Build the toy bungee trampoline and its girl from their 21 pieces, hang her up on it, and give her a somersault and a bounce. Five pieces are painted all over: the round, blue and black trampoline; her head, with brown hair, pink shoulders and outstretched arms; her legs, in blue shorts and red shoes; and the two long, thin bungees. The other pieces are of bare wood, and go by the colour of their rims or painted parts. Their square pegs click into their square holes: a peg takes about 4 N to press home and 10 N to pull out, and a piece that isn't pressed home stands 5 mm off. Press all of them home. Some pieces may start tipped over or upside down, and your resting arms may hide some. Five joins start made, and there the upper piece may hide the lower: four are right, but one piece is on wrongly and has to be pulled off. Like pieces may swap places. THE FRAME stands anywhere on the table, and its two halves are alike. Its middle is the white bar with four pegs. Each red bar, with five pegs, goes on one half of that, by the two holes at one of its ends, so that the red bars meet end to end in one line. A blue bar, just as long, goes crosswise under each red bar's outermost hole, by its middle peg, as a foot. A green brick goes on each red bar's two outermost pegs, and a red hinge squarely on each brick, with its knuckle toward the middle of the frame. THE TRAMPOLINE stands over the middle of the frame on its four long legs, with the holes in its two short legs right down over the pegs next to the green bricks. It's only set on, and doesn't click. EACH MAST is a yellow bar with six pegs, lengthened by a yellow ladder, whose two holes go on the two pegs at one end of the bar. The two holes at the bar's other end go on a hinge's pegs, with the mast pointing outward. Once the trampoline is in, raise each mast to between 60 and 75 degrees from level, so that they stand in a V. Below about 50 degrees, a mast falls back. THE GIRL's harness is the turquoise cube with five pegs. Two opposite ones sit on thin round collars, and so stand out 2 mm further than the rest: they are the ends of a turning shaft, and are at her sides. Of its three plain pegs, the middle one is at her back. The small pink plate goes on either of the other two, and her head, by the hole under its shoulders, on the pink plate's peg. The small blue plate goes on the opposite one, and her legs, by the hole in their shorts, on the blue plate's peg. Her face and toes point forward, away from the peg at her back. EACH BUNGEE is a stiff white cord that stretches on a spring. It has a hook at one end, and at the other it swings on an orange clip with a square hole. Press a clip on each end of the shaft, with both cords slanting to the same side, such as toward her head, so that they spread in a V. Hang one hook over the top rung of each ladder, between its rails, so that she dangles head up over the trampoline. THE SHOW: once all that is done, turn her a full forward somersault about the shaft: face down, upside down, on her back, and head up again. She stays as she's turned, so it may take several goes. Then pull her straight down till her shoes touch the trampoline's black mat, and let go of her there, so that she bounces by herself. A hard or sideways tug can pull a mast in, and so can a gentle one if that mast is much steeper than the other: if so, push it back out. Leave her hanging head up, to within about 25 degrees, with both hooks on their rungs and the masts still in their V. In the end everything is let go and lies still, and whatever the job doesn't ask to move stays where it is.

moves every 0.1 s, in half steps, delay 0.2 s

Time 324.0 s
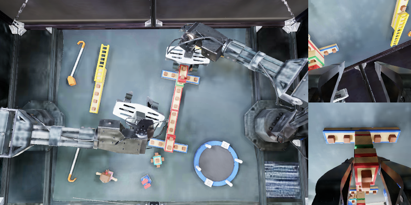C583 R526691304497598478598499483031 L485667277491582556591529471049

R500506480
R497506483496502499490
R495506484
R495506494499502502490
